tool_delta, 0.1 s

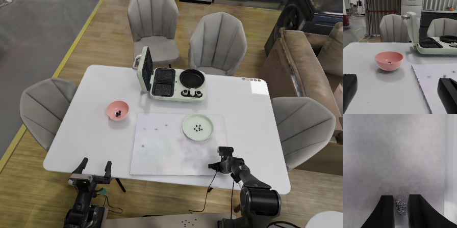R 284 1002 349, 0 97 25, 100 2 -6, 12. L -290 836 310, 12 7 99, 99 2 -12, 84. Camera 1029, 2 83 56, 100 -3 0

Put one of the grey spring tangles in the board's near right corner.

R506504509499503499496
